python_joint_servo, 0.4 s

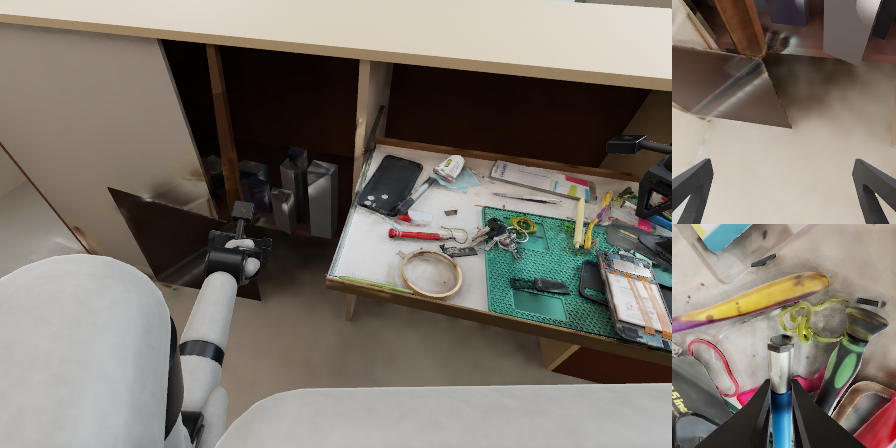R joints -65 61 -60 -65 15 48 -67, 485 -501 19, 0 1 -100, 55 -84 0, 12. L joints 5 13 0 -97 -1 40 0, 598 273 -195, 75 13 -65, -1 -98 -21, 89. Torso joints 478. Base. Camera 63 60 419, 70 -2 -71, -2 -100 1
right.servo_j([-1.126, 1.059, -1.053, -1.138, 0.265, 0.829, -1.173])
right.gripper.move(0.012)
left.servo_j([0.090, 0.231, -0.005, -1.697, -0.014, 0.691, 0.004])
left.gripper.move(0.089)
torso.move(0.478)
base.move(0.000, 0.000, 0.000)

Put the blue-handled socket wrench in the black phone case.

right.servo_j([-1.257, 1.097, -1.136, -1.293, 0.243, 0.841, -1.257])
right.gripper.move(0.000)
